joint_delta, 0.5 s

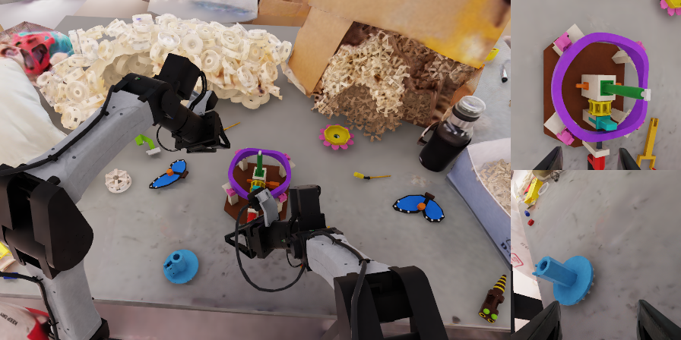R joints 15 86 35 0 -55 -6, 264 -16 105, 13 89 -44, 73 -39 -56, 50. L joints -16 110 106 -60 20 -24, 428 47 210, 31 -45 -84, -3 -89 46, 36. Camera -48 -95 761, 60 7 -80, 12 -99 0

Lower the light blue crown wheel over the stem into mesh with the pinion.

R646654436835474205501 L500473480509512493501
